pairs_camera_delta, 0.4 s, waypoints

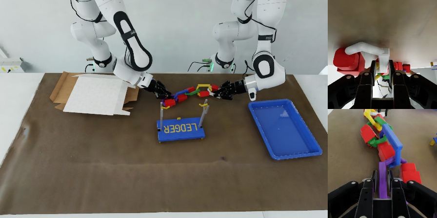R 29 -78 1097, 79 39 48, 6 73 -68, 24. L 298 -87 1106, -84 23 49, -16 76 -63, 23. Camera 876, 2 -58 -82

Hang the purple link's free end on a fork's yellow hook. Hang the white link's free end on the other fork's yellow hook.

R: position x=+0 y=+1 z=+0 rotation rx=-0.3 ry=-0.4 rz=+0.5 grip=-1 | L: position x=+0 y=+0 z=+0 rotation rx=+0.4 ry=+0.0 rz=+0.4 grip=+1
